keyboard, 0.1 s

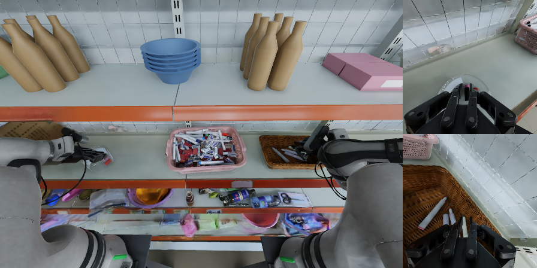R 481 577 485, -24 66 72, 64 -45 62, 23. L -488 578 430, 30 78 55, 88 0 -48, 24. Camera 622, 0 71 70, 100 1 0

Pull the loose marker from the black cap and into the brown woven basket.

R> d1 r8 s2 i1 L> a1 r9 s2 i1 z5
